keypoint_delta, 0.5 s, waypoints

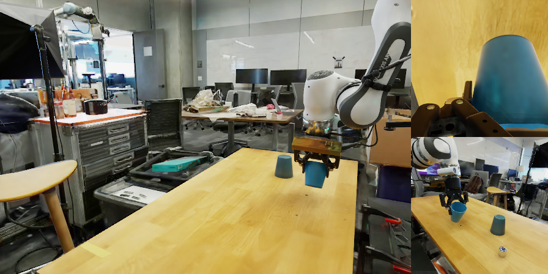R 371 322 865, 13 96 26, -86 -3 52, 73. Camera 406, 0 21 98, 100 2 0

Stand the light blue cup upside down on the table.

R379515522419494392477499326
